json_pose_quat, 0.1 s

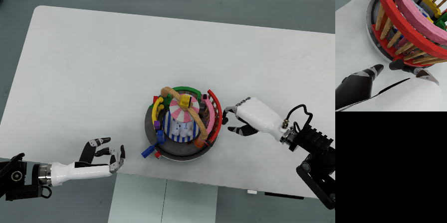R 386 -154 32, -14 66 -74, 80 51 31, 30, tips -25 134 201, -32 180 214, -39 127 163, -60 130 156, -82 134 150. L 286 161 94, 82 -31 -48, -42 -90 -13, 33, tips 28 113 189, 30 181 200, 37 127 148, 58 132 142, 80 136 135. Camera 184 -1 773, 29 4 -96, 9 -100 -1
{"right": {"position": [0.386, -0.154, 0.032], "rotation": [0.219, -0.402, -0.842, -0.286], "gripper": 0.030, "thumb": [-0.025, 0.134, 0.201], "index": [-0.032, 0.180, 0.214], "middle": [-0.039, 0.127, 0.163], "ring": [-0.060, 0.130, 0.156], "little": [-0.082, 0.134, 0.150]}, "left": {"position": [0.286, 0.161, 0.094], "rotation": [0.055, 0.834, -0.217, 0.505], "gripper": 0.033, "thumb": [0.028, 0.113, 0.189], "index": [0.030, 0.181, 0.200], "middle": [0.037, 0.127, 0.148], "ring": [0.058, 0.132, 0.142], "little": [0.080, 0.136, 0.135]}}

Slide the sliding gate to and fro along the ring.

{"right": {"position": [0.380, -0.155, 0.033], "rotation": [0.211, -0.424, -0.831, -0.291], "gripper": 0.036, "thumb": [-0.025, 0.135, 0.201]}, "left": {"gripper": 0.038}}
